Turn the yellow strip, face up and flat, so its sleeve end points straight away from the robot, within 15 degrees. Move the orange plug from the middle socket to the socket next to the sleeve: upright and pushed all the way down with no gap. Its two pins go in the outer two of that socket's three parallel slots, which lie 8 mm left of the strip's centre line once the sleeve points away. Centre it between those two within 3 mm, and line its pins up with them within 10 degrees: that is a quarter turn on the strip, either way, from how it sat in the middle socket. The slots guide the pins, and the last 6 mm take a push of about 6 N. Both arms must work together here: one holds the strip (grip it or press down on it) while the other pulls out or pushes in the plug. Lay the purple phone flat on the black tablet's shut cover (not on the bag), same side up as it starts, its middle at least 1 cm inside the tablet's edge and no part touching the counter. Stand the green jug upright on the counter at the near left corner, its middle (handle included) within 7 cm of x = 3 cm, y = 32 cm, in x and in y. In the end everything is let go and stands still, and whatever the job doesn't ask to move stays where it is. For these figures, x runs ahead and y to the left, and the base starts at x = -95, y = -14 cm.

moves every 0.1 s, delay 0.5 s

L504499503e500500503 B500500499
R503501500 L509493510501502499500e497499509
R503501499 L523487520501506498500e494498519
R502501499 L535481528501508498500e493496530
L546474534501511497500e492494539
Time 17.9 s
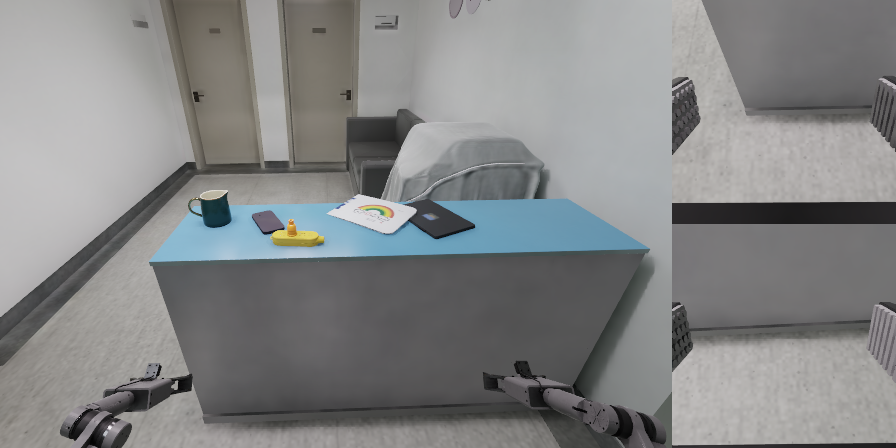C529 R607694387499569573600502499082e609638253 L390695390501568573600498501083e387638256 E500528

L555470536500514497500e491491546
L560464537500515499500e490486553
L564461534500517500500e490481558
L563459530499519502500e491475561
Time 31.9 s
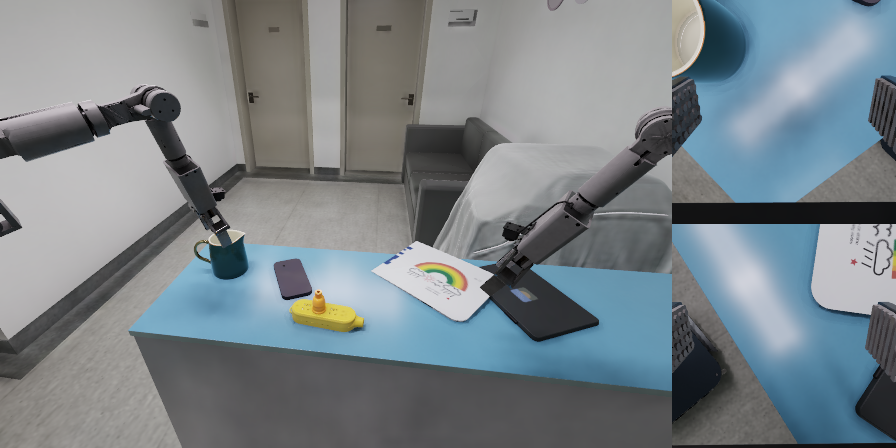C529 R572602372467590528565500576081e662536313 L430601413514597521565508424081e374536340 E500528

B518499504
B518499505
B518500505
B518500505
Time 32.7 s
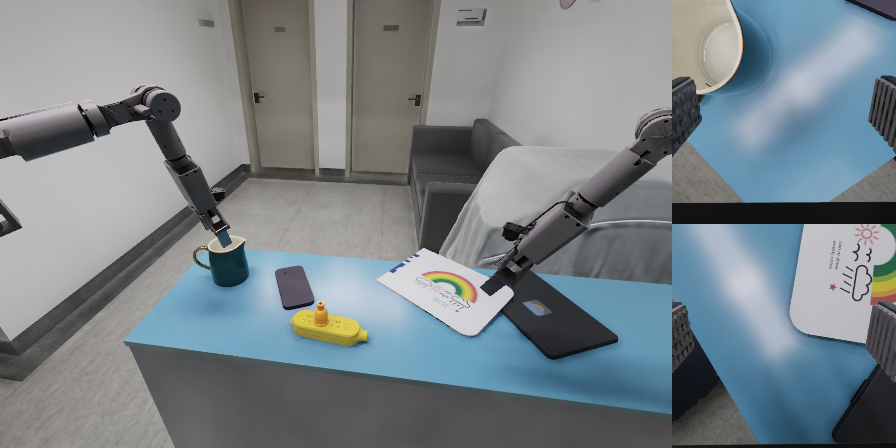C529 R572602372467590528565500576081e662536313 L430601413514597521565508424081e374536340 E500528

B518499505
B518499505
B519499505
B519499505
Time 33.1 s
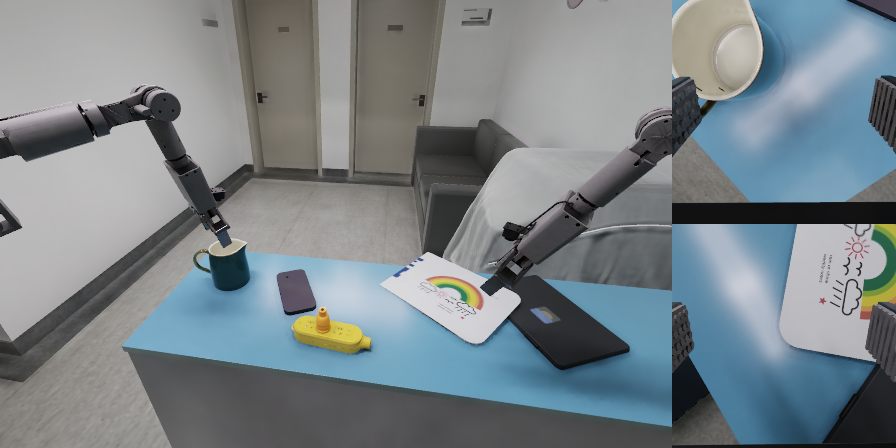C529 R572602372467590528565500576081e662536313 L430601413514597521565508424081e374536340 E500528

B519499504
B518499504
B518499504
B518500505
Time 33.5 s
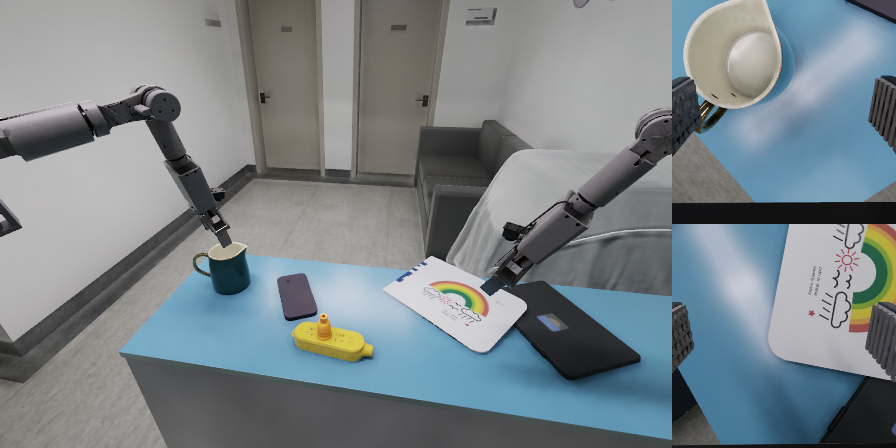C529 R572602372467590528565500576081e662536313 L430601413514597521565508424081e374536340 E500528

B518500505
B518500505
B518499505
B518499505
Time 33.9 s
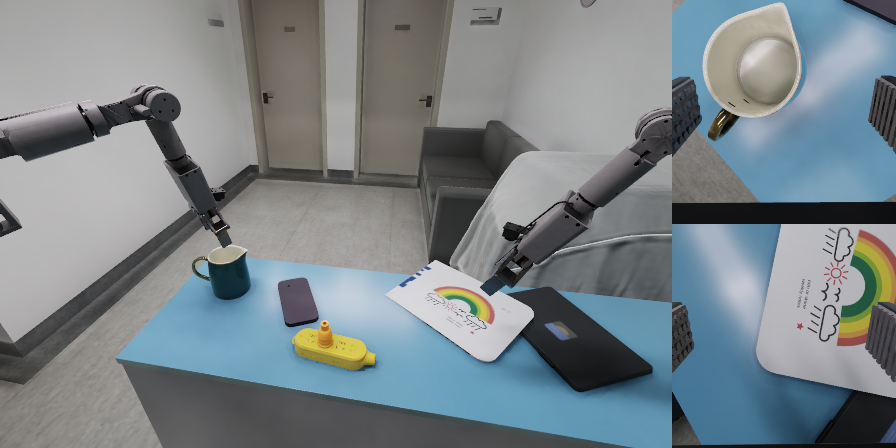C529 R572602372467590528565500576081e662536313 L430601413514597521565508424081e374536340 E500528

B518499505
B518499504
B513500503
B508500502
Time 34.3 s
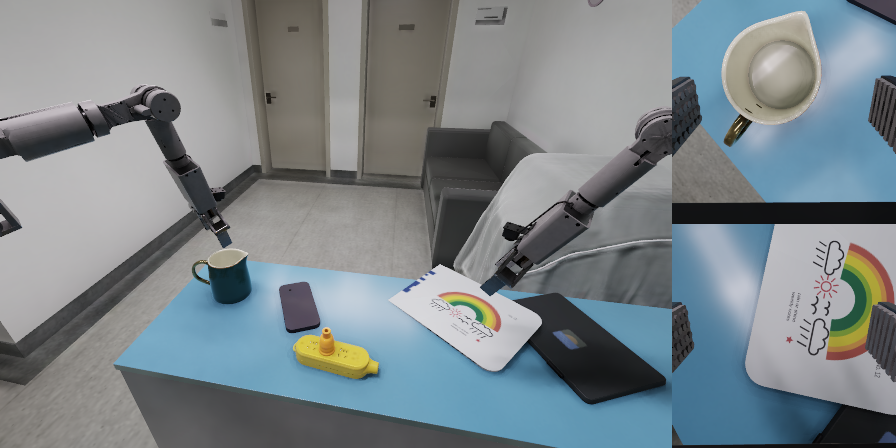C529 R572602372467590528565500576081e662536313 L430601413514597521565508424081e374536340 E500528

hold
hold
hold
hold
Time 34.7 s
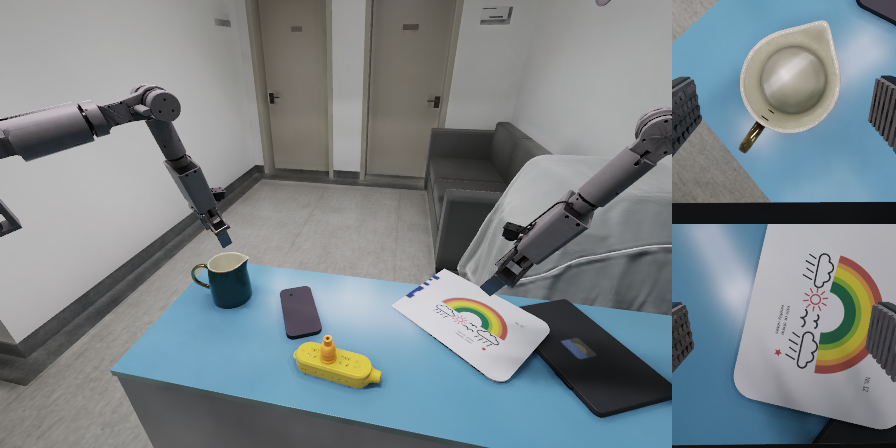C529 R572602372467590528565500576081e662536312 L430601413514597521565508424081e374536340 E500528

E460599
E460599
E483557
E499513
hold
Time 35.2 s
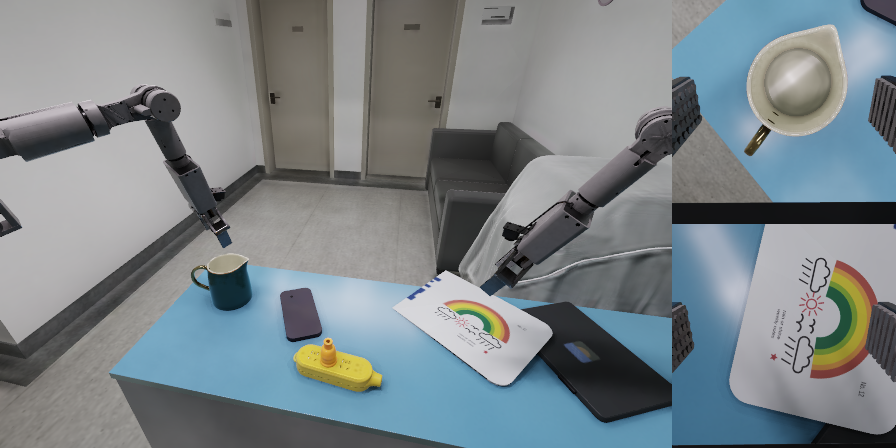C529 R572602372467590528565500576081e662536313 L430601413514597521565508424081e374536340 E499531

hold
L494511507499500500460
L487521513499500500460
L485529514499500500466
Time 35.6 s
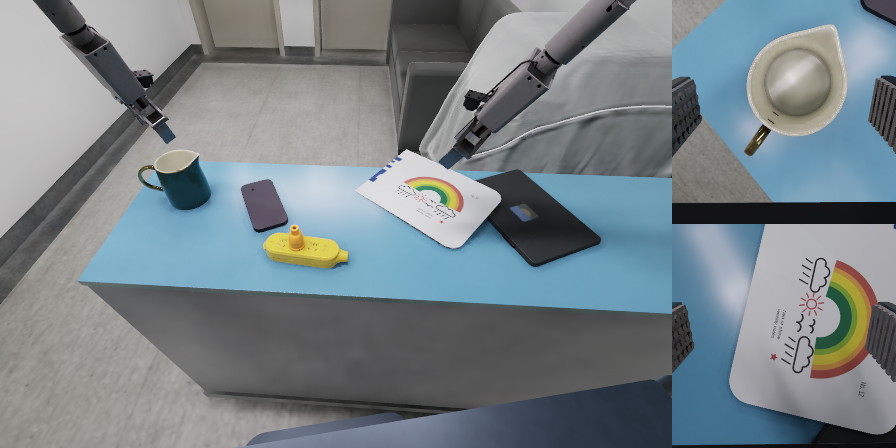C549 R553597378464590523553500585081e650532332 L405596399510597523575508434081e361531319 E492548

L486532513499500500486
L492532507499499501505
L497530502499499501506
L499526500
L499523499
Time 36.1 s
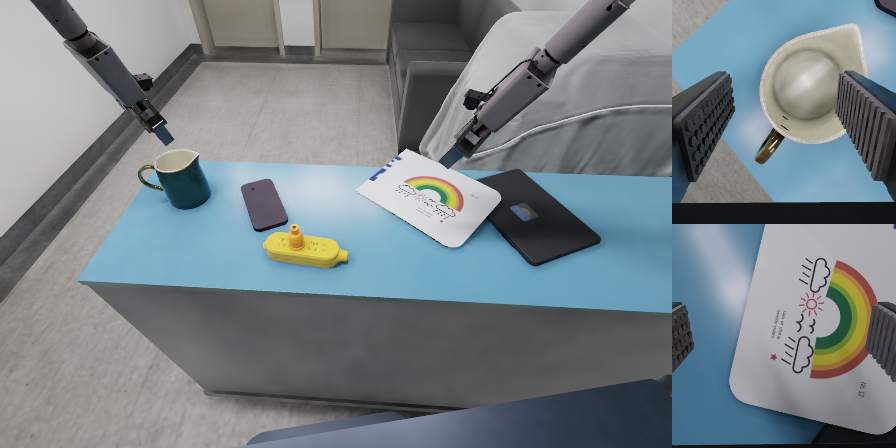C549 R553597378464590523553500585081e650532332 L403599402511597523575507434054e362533319 E492548

L499513499
L500504499
hold
hold
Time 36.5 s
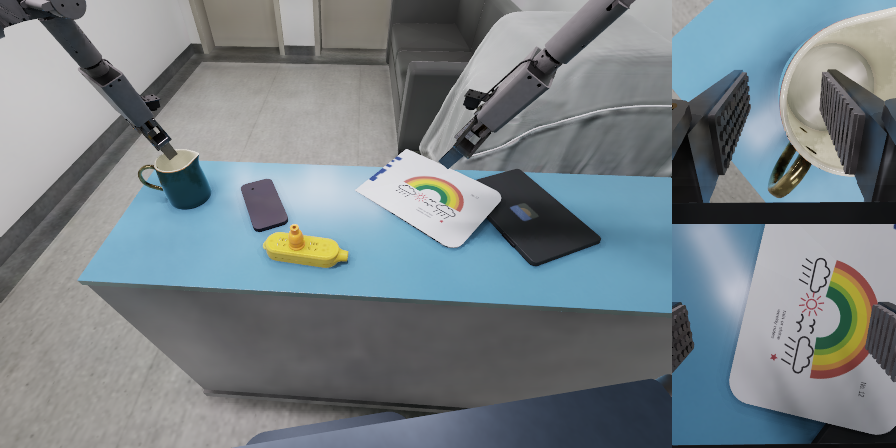C549 R553597378464590523553500585081e650532332 L400613405510597522576507435038e363540321 E492548

hold
hold
L500500500500500500462
L500500500500500500462
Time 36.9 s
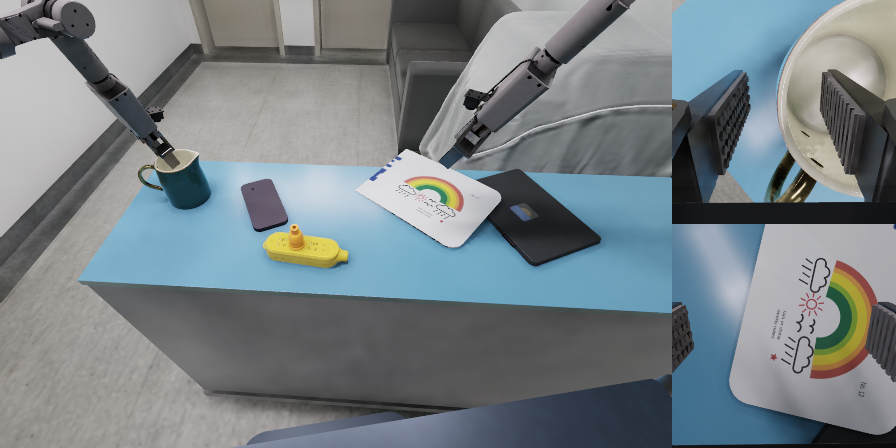C549 R553597378464590523553500585081e650532332 L399618405510597521576506435038e363542321 E492548

L500500500501500500473
L500500500500500499493
L499501500500500499494
L500500500500500500494
L501500499500500500494
hold
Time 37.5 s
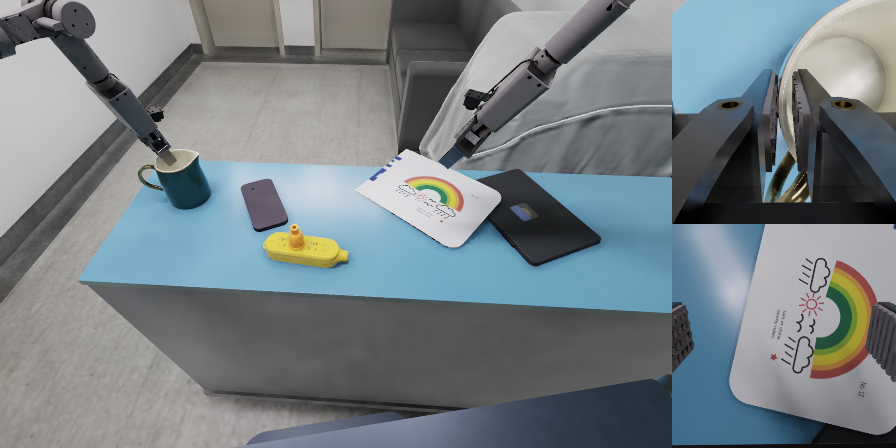C549 R553597378464590523553500585081e650532332 L399618405510597522575507435007e363542321 E492548

hold
hold
hold
hold
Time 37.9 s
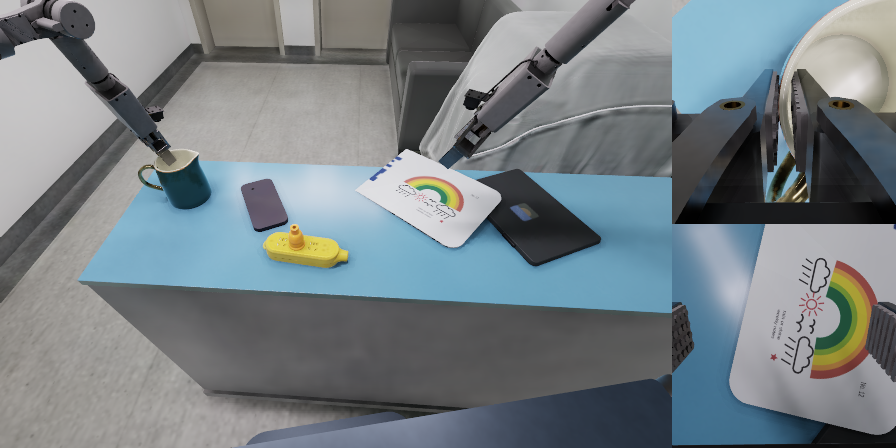C549 R553597378464590523553500585081e650532332 L399618405510597522575507434006e363542320 E492548

hold
L499487498500501500494
L498474496500502500494
L491477479501508500494
L485485462501515500494
L478493453500517500494
L477500451500517500494
L478501451500517500494
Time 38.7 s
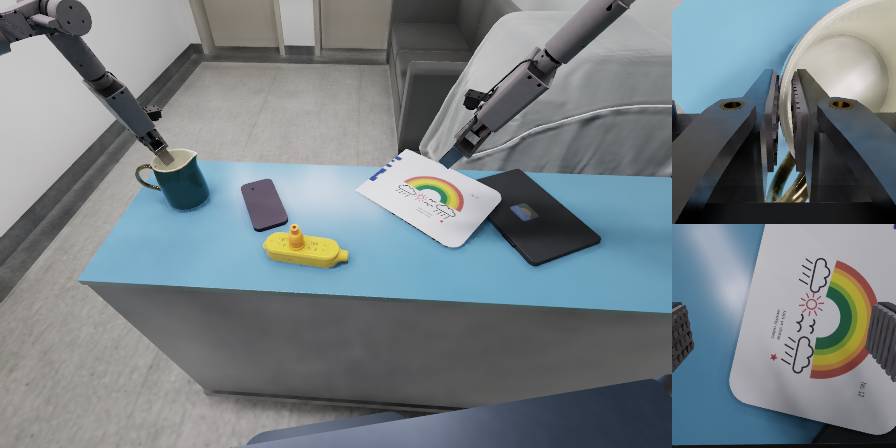C549 R553597378464590523553500585081e650532332 L398615404510597521575507434006e360541319 E492548

L478502451500517500494
L481504459500514500494
L484507466500511500494
L490512478500507500494
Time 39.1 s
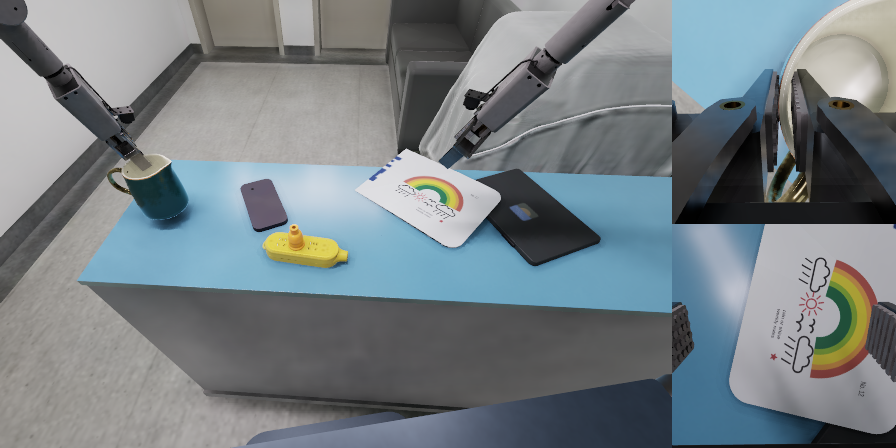C549 R553597378464590523553500585081e650532332 L392610388514597519558507419006e345539310 E492548

L494516488500504500494
L498517495
L499517498
L499510499
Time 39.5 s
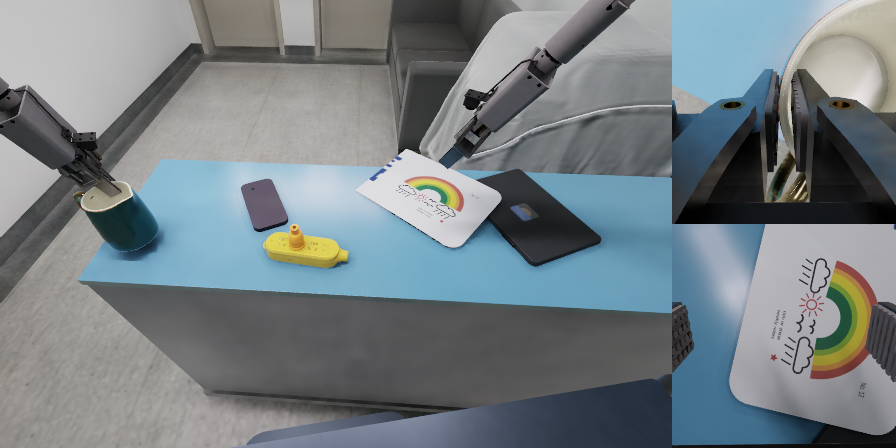C549 R553597378464590523553500585081e650532332 L385612369518597514538506408006e331539298 E492548

L499503499
hold
hold
R492503497500499500476 L500500500500500500540
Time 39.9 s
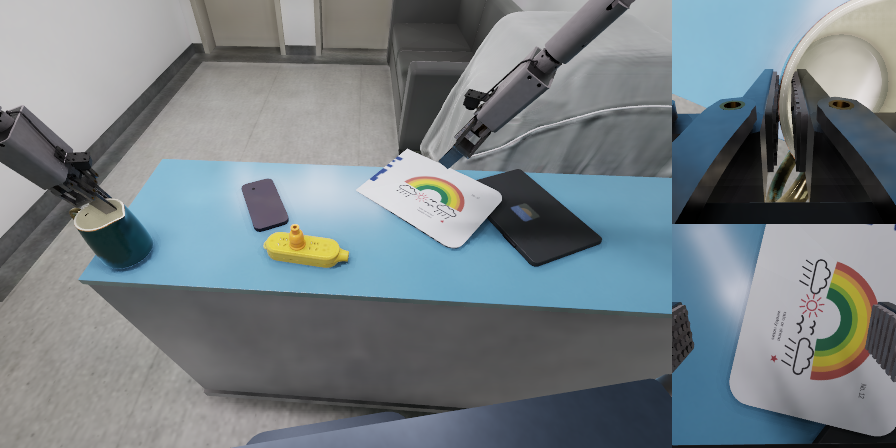C549 R553597378464590523553500585081e650532332 L383618365520597513532506406006e327541293 E492548

R484504495500498500476 L500500500500500500540
R475505492500496501481 L500500500500500500539
R469506490500496501500 L500500500500500500519
R463508488500495501506 L500487500500500500505
R459509487501494502500 L500473500
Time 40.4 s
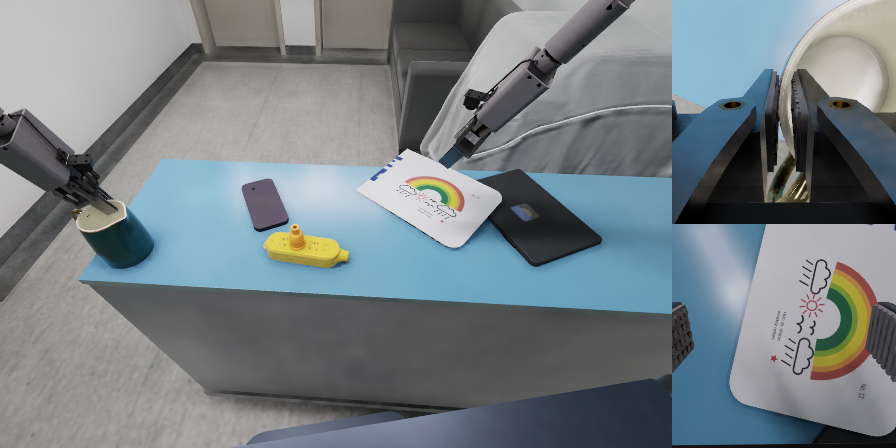C549 R552597378463590523553500585079e649532333 L383618365520597514533507406008e327542293 E492548

R458509486501494502500 L507464502501501499500
R459509486500494501500 L513462503500502499500
R458508486500494501500e467508515 L534476505500506497500
R458508486500494501500e467507513 L553492507500510495500
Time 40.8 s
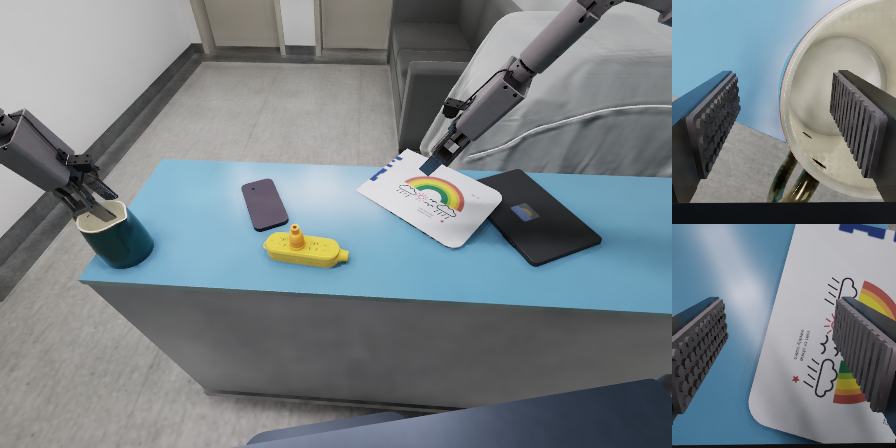C549 R541599374462590521549501587055e642536338 L383618365520597513532506406048e327541293 E492548

R459508486500494501500 L560501506499511494500
R458509486500495502500 L560505505499511494500
R458509486501495502500 L561507502499511494500
R459509486501494501500 L561509498499511494500
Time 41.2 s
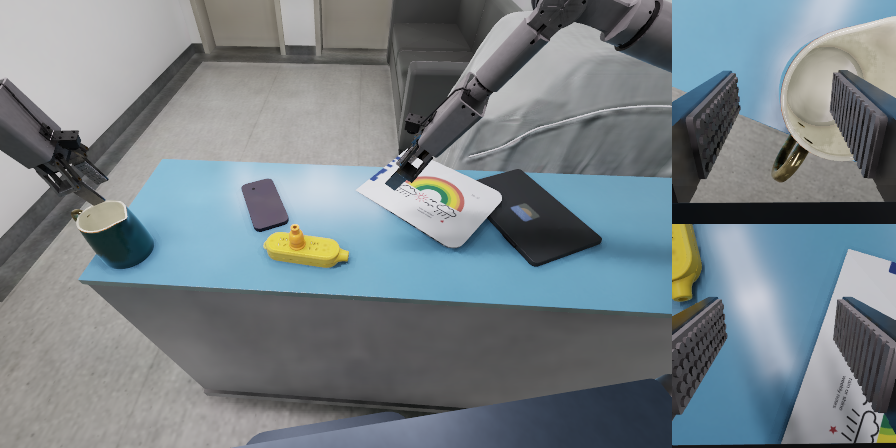C549 R525603369459589518541501591055e630542345 L387605365521597513530506405048e330537296 E492548

R459509485500494501500 L559514494499512494500
R459509485500494501500 L558517491499512494500
R460509486500494501500 L556520487499512493500
R461508487500495501500 L555523485499512493500
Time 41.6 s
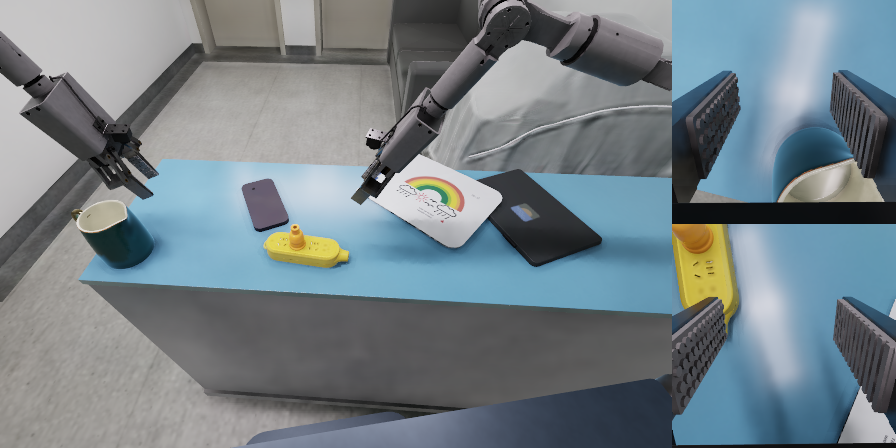C549 R508607364456588515534501594055e616546350 L411606367531595507515503401048e340540306 E492548

R468507489500496501500 L549523485498511494500
R473506490500496501500 L545520486498510495500
R481504493500497501500 L533514490499507497500
R487502494 L522510493500505498500
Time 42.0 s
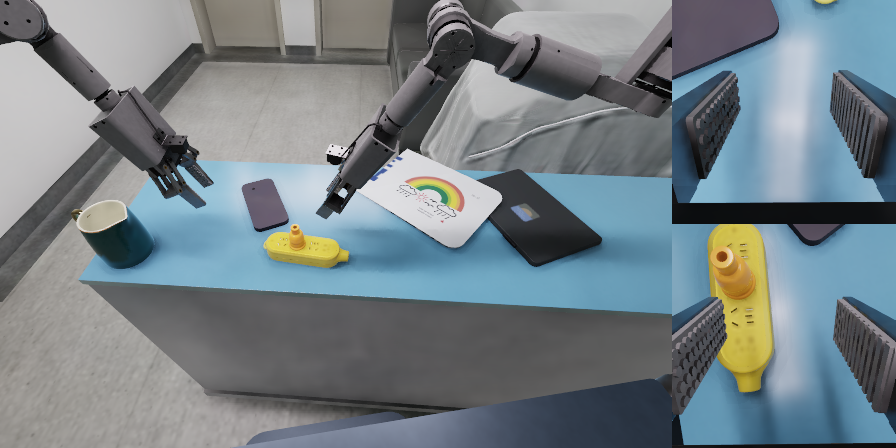C549 R491611358453588512527501596055e601551352 L436611365540592500498501400048e351545314 E492548

R494501498 L511505497500503499500
R498501499 L503502498
hold
hold
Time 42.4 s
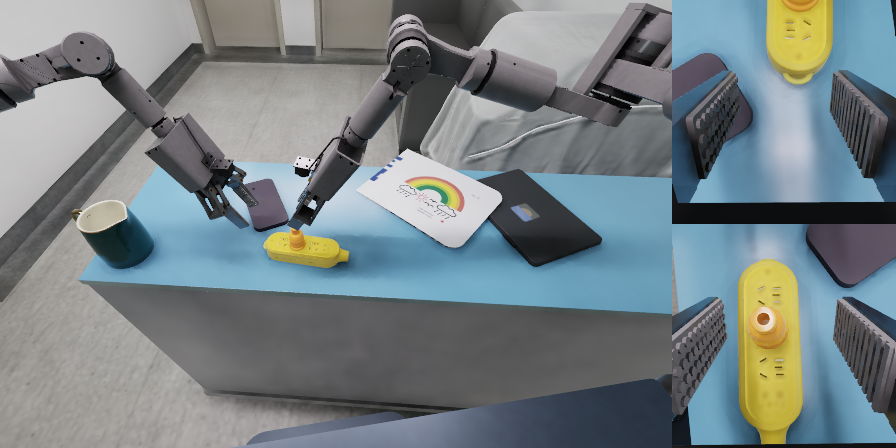C549 R478614354451587509521501598055e590555352 L456619359547588492483500401048e361552319 E492548

hold
R501509499501499500500 L506509497500499499532
R501517498501498500500 L513518494500498499532
R502521497 L512523493500499500524
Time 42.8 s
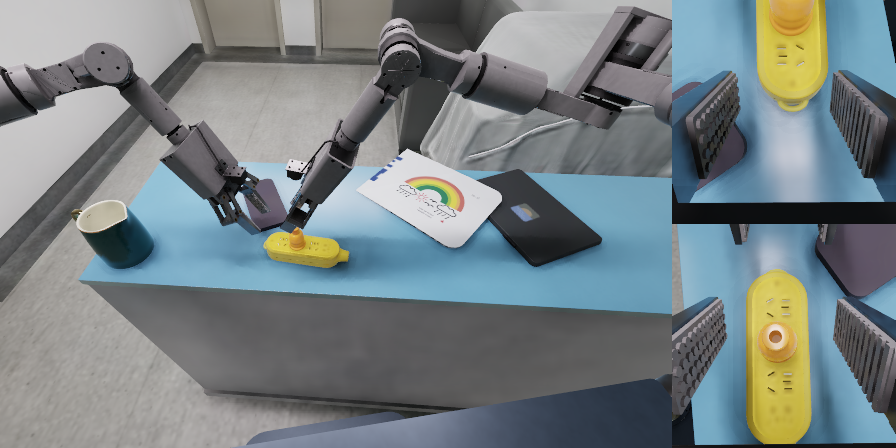C549 R476614353451587509520501598055e588555352 L460621357548587490479500402048e364554320 E492548

R501520498 L510522494500499500507
R501520499 L508522496
R501520500 L507523497
R501518500 L507521498
R500516499 L506518498
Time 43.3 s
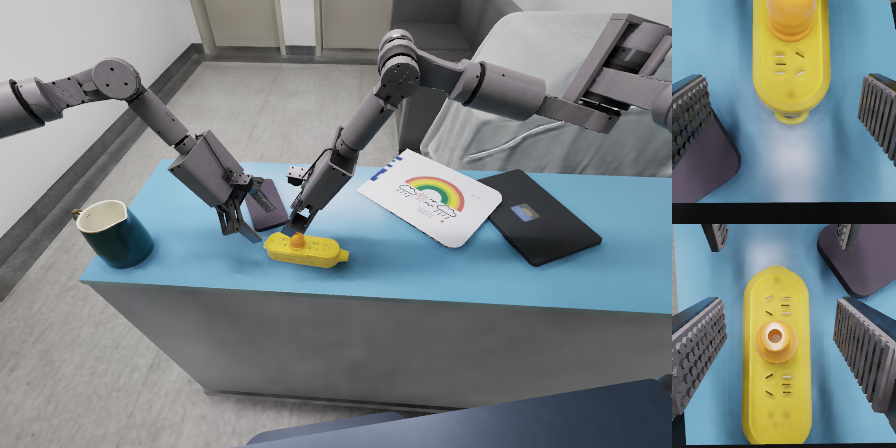C549 R476618353451586510519500598055e588558352 L463625356549586491481500402077e365557320 E492548

R500509499 L503510498
R500502499 L500503499
hold
hold
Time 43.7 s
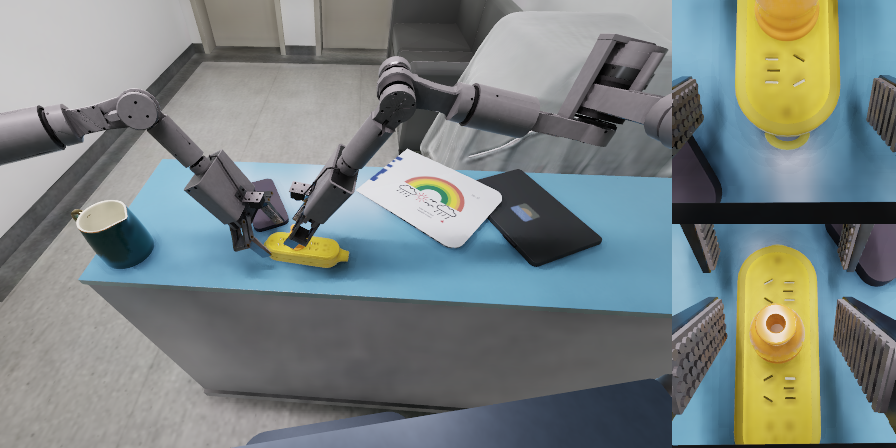C549 R476626353451586510519500598055e589562351 L467634354550586491482500402080e366562320 E492548

R500501500500500500460 L500500500500500500460
R500501500500500500460 L500500500500500500460
R500500500500500500460 L500500500500500500460
R500500500500500500471 L500500500500500500460
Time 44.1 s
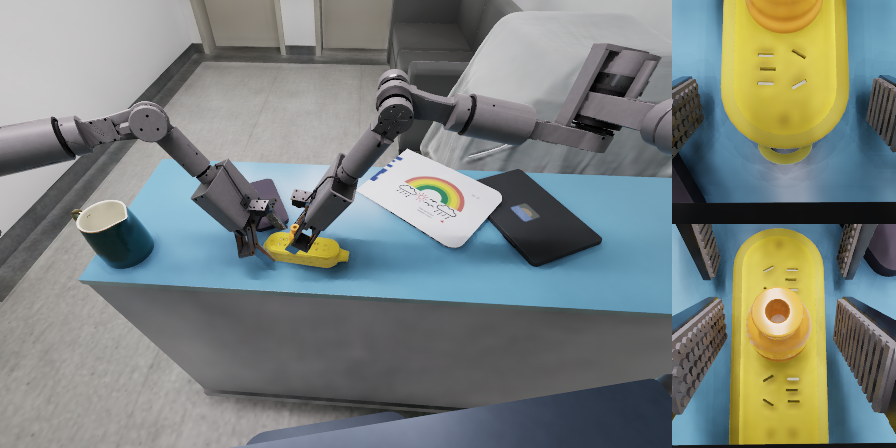C549 R476629353451587509519500598055e589564350 L468638354549587491482500402080e368564320 E492548

R500500500500500500471 L500500500500500500460
R500500500500500500471 L500500500500500500460
hold
hold
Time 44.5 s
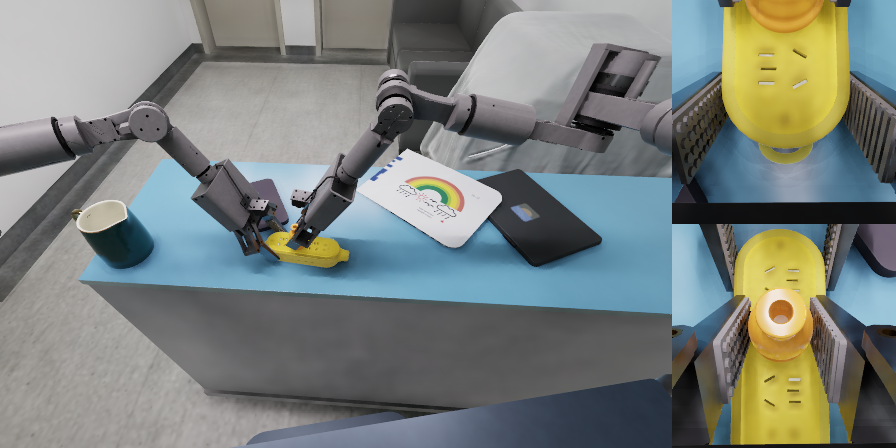C549 R476629353451587509518500598029e589564350 L468638354549587491482500402057e368564320 E492548

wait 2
R500495500
R500489500
R500486500
R500485501
R500486501
R500488500
R500493503 L502500500500494500490
